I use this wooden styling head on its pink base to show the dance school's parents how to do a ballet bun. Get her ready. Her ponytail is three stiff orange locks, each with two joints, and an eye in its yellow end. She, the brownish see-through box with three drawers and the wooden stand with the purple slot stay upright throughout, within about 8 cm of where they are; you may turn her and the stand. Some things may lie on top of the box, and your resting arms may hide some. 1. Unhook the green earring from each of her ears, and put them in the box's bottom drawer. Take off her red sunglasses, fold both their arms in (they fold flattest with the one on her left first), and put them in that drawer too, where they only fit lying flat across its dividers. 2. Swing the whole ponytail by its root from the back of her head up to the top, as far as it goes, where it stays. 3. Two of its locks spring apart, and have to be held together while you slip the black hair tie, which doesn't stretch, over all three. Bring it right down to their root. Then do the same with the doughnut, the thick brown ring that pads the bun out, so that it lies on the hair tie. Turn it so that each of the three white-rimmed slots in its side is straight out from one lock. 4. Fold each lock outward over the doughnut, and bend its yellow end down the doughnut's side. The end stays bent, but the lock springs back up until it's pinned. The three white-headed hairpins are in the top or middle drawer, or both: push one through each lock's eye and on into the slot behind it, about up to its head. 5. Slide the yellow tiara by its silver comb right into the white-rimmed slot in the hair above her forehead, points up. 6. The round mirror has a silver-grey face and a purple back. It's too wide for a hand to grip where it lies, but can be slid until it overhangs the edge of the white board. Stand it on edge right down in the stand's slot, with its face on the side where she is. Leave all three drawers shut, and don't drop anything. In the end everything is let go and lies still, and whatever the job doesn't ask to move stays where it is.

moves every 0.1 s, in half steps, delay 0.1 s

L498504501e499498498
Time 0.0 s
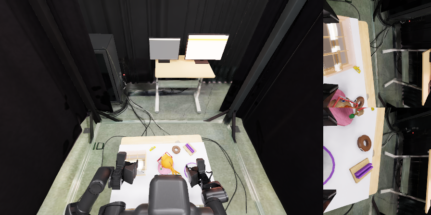C547 R568768357489557581599498515105e584763241 L453738351510558581599499489105e399744263

L495516504497494500500e495494494
L487530506493488501500e490488488
L484548506491484502500e485484482
L478562508491480502500e481478474
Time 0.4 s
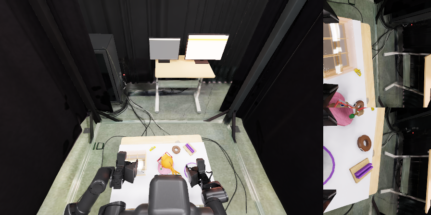C547 R568768357489557581599498515105e584763241 L451742352505560580600499495105e398742261

L477572504490478503500e478472471
L475578498491478505500e477468472
L472582492494480505500e476462471
L474584485498482507500e476458471
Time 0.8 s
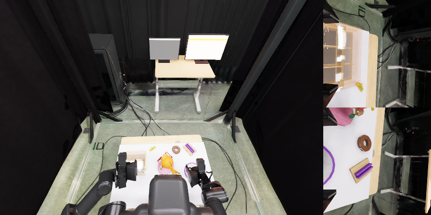C547 R568768357489557581599498515105e584763241 L445755354490563577599502511105e393737256

L476580478501484507500e477456475
L486574468504490507500e476454481
L493564461506496508500e477452485
L503556453507502505500e478452490
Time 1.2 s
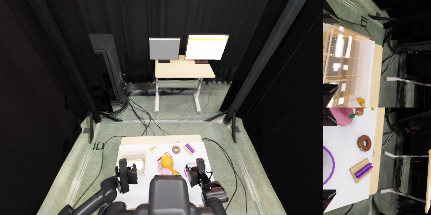C547 R568768357489557581599498515105e584763241 L440768351478558578597507522105e388727251

L512546448508508501500e481452493
L520536444510512499500e483456499
L526528441507512496500e487462503
L532520442506514495500e490466506
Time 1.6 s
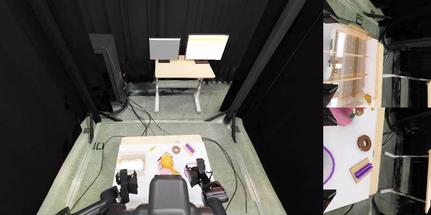C547 R568768357489557581599498515105e584763241 L443775342482551584598506517105e385718250

L532510447505514493500e491470508
L528508453503514495500e492476506
L522504464503510495500e494482505
L513504476502506496500e497490503
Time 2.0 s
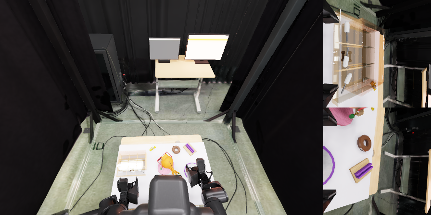C547 R568768357489557581599498515105e584763241 L448776333492547588600501508105e383713251

L507502489e498494501
hold
hold
hold
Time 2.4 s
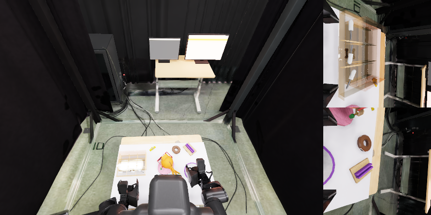C547 R568768357489557581599498515105e584763241 L450777330494547588600500507105e383712251

hold
L500512503500500500460
L500524503500500500460
L497532503498500501460
L498530504498500501476
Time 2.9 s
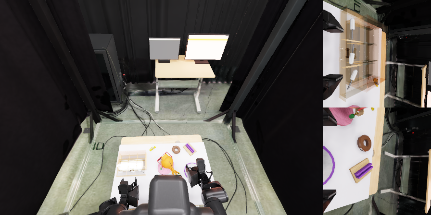C547 R568768357489557581599498515105e584763241 L450779331494547588600500506073e384715249

L498530504500500500489
L498528504
L496518514
L498506525
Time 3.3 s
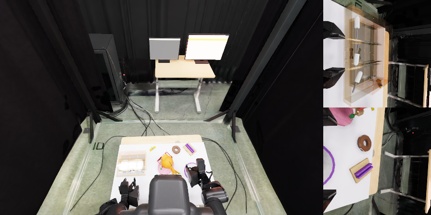C547 R568768357489557581599498515105e584763241 L450785332495547588600500506056e386719246

L498500525
L498498525
L498500528
L496498532
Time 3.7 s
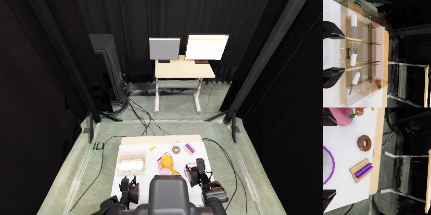C547 R568768357489557581599498515105e584763241 L449785336495547588600500506056e387722246

L496498532
L496498532
L496498532
L496498532
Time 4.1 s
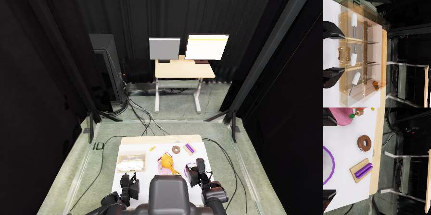C547 R568768357489557581599498515105e584763241 L449785342495547588600500506056e388724247

L497498524
L497498524
L498500528
L497498524
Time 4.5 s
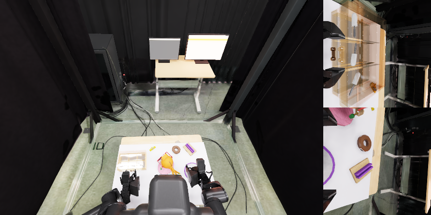C547 R568768357489557581599498515105e584763241 L449785347495547588600500506056e389727248

L498498520
L500498518
L498510507
L499520496
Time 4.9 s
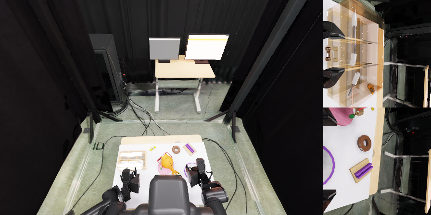C547 R568768357489557581599498515105e584763241 L448785351495547588600500506056e390729248

L501528486
L503528485
L501526486
L500524487
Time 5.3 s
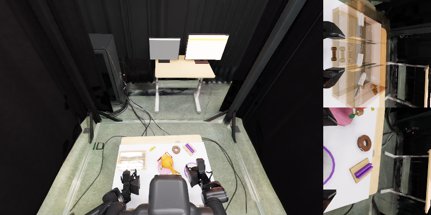C547 R568768357489557581599498515105e584763241 L448790349495546588600500506056e391731247

L501520489
L501518489
L501516492
L501516492
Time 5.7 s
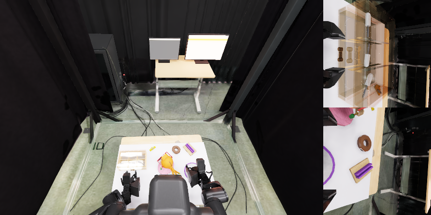C547 R568768357489557581599498515105e584763241 L448793347495546588600500506056e392732245

L501514492
L501514492
L502512493
L500512494
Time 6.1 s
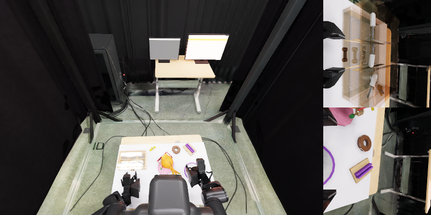C547 R568768357489557581599498515105e584763241 L448796346495547588600500506056e393733244

L500510494
L500510494
L500508494
L500508494
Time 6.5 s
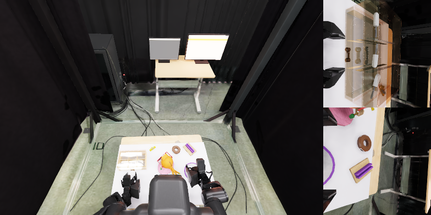C547 R568768357489557581599498515105e584763241 L448797345494547588600500506056e393734244

L502508496
L502508496
L502506496
L502506496
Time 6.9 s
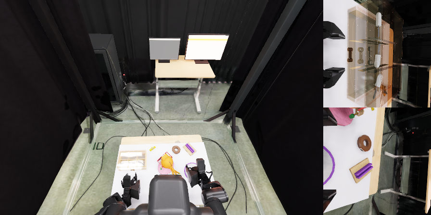C547 R568768357489557581599498515105e584763241 L449798344494547588600500506056e394734243

L502508496
L502508496
L500508494
L500506494
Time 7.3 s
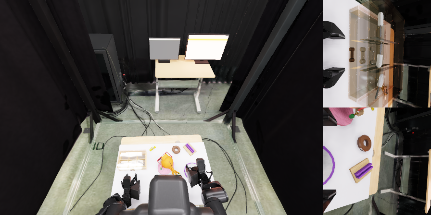C547 R568768357489557581599498515105e584763241 L449799344494547588600500506056e394735243

L502508496
L502506499
hold
hold
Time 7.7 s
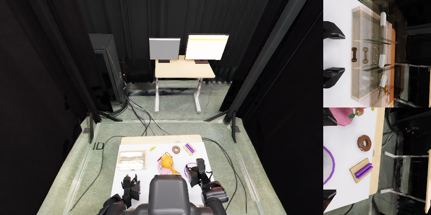C547 R568768357489557581599498515105e584763241 L449801343495547588600500506056e395735242

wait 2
L500500506
L501500510
L500502513
L500502513
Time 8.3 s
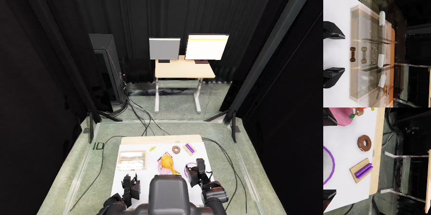C547 R568768357489557581599498515105e584763241 L449801344495547588600500506056e395736243

L499502511
L499502511
L499502508
L501502507
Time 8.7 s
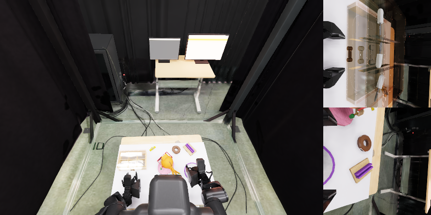C547 R568768357489557581599498515105e584763241 L449801347495547588600500506056e396737243

L500502506
L500502506
L500502506
L500502506
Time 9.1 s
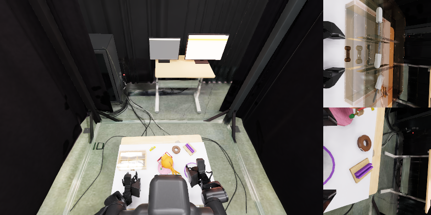C547 R568768357489557581599498515105e584763241 L449801348495547588600500506056e396738244

L500502506
L500502506
L501502507
L500502506
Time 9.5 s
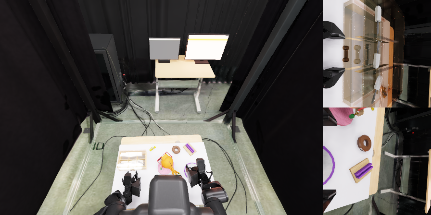C547 R568768357489557581599498515105e584763241 L449801349495547588600500506056e396738244

L500502506
L500502506
L500502506
L500502506
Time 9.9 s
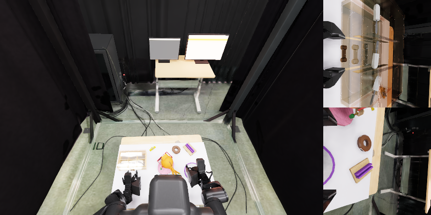C547 R568768357489557581599498515105e584763241 L449801350495547588600500506056e397739245

L500502503500500500465
L500500500500500500465
L500500500500500500475
L500500500500500500490
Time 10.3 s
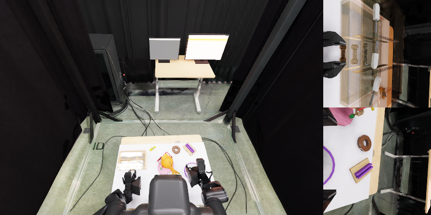C547 R568768357489557581599498515105e584763241 L449801351495547588600500506031e397739245

L500500500500500500490
L500500500500500500490
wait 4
L500502497
L499504493
L500504482
L502504472
L501504467
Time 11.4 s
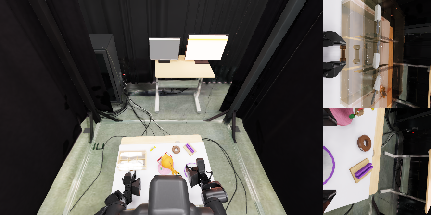C547 R568768357489557581599498515105e584763241 L449801349495546589600500506032e397739244

L501504473
L502504472
L503504469
L503504466
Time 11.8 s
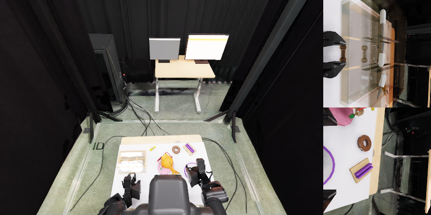C547 R568768357489557581599498515105e584763241 L449801345495546589600500506032e396737242

L502504472
L501504470
L501504467
L503504466
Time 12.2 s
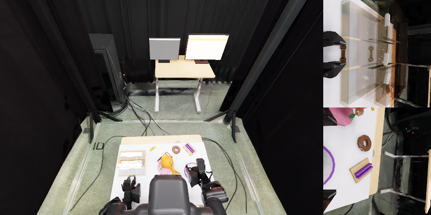C547 R568768357489557581599498515105e584763241 L450801338495546589600500506032e395735240

L502504472
L502504472
L503504469
L503504466
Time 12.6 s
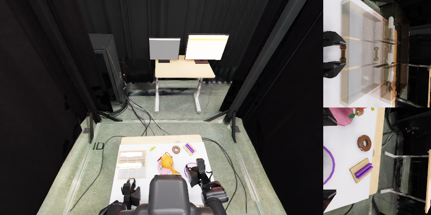C547 R568768357489557581599498515105e584763241 L450801333494546589600500506032e394733238

L502504472
L501504473
L502504472
L502504472
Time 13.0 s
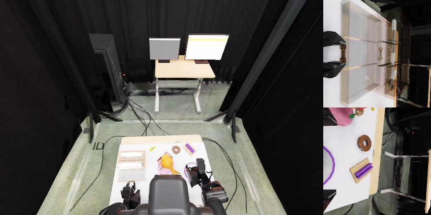C547 R568768357489557581599498515105e584763241 L450801328495546589600500506032e394731237

L502504475
L502504477
L501504486497500500520
L501504492497500500520
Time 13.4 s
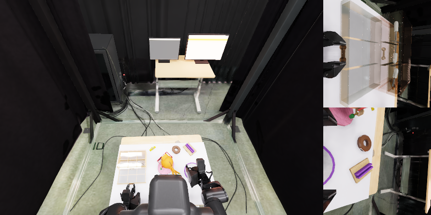C547 R568768357489557581599498515105e584763241 L451801325494546589600500506033e394730235

L499502496498500501516
L500502497498500501505
hold
hold
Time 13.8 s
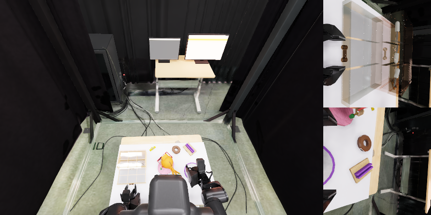C547 R568768357489557581599498515105e584763241 L451802324494547588600500506050e393729235

hold
L500488497
L500478494
L501472492
L499470493
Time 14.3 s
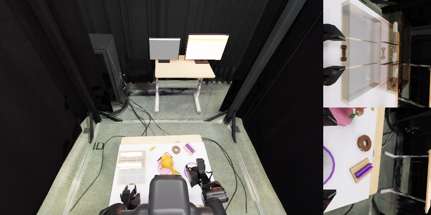C547 R568768357489557581599498515105e584763241 L451799323494547588600501506050e392727236

L500470494
L500480497
L502492499
hold
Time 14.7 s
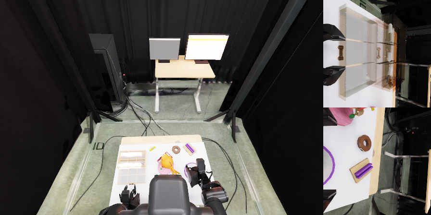C547 R568768357489557581599498515105e584763241 L451795322494547588600500506050e390724238

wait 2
L504494507502504499500e497496505
L512484524504514499500e488488523
L524470548507528499500e478476545
L537454566508540501500e472462563
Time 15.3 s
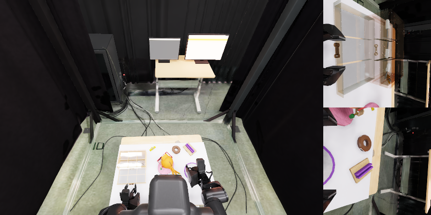C547 R568768357489557581599498515105e584763241 L453793325501546589600500499050e388722242

L548440572511550504500e469448575
L555426571512558505500e470430583
L555422559509562508500e475412582
L552418543506564513500e483396577
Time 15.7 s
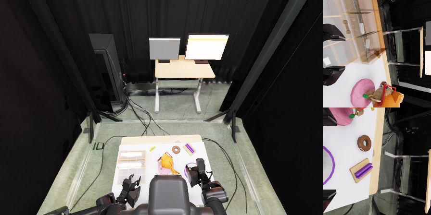C547 R568768357489557581599498515105e584763241 L463781337534541584592503461050e382709256

L545422522501562517500e493386563
L536426506500558518500e504380551
L528434492497554521500e514380538
L514444483494546524500e521386522
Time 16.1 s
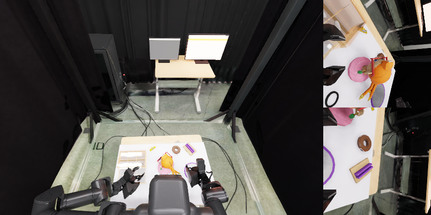C547 R568768357489557581599498515105e584763241 L472767340562548562566511426050e381687268

L505450478494538521500e526398507
L498460476494530518500e526416497
L493472480493520514500e522436495
L495482488496510508500e515462496
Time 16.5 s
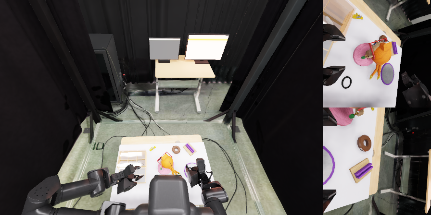C547 R568768357489557581599498515105e584763241 L473758335568560542543513411050e386668270

L497492497e506486498
hold
hold
hold
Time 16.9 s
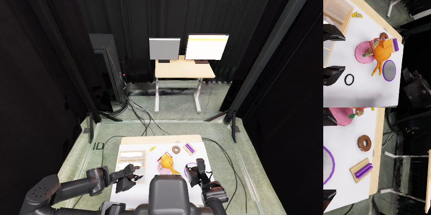C547 R568768357489557581599498515105e584763241 L473757334568562539540514409050e387663270

hold
L497502503498502501500e503498503
L486508512500506506500e505492512
L471514527500510513500e512484524
L458516540499516517500e517478536
L453514553498520520500e524476548
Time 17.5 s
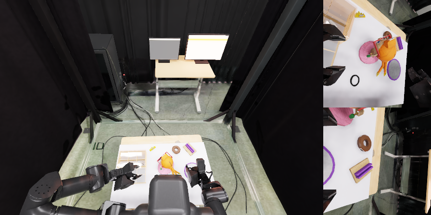C547 R568768357489557581599498515105e584763241 L469759337566567534534514407050e389661274

L452514564501526523500e530476561
L460510570499532524500e539478574
L473506577497538524500e547486586
L496502582497542521500e551498595
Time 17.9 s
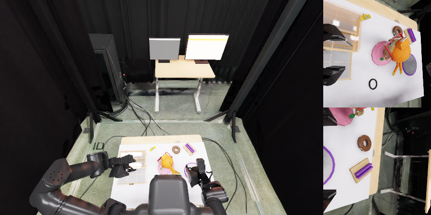C547 R568768357489557581599498515105e584763241 L460762348560578519511515402050e396657286

L521498584495546519500e558510600
L546496579496548517500e563524603
L573494574493550511500e568538602
L594496562492550506500e571552597
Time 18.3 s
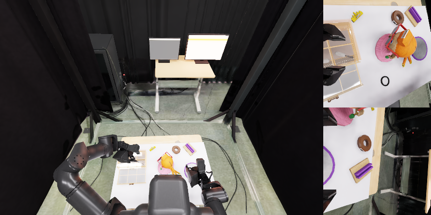C547 R568768357489557581599498515105e584763241 L465762362552586495476509403050e408659306

L609496552493546501500e572564589
L615496537491544495500e571572579
L616498526491540492500e569576567
L608498516491532489500e566576554
